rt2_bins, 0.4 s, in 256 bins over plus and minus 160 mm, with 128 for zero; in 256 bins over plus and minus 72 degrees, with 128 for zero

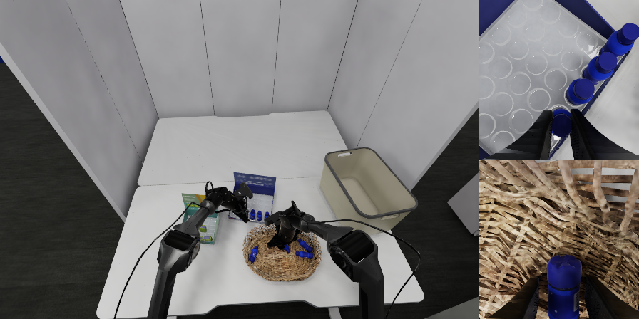R 337 -132 36, 1 1 -100, 44 -90 0, 37. L 486 17 72, 22 -45 -87, -91 -42 -1, 15. Camera -90 43 994, 70 -1 -72, -5 -100 -3

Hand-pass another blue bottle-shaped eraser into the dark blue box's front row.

0 128 128 128 128 128 128 156 129 128 126 128 128 128 255
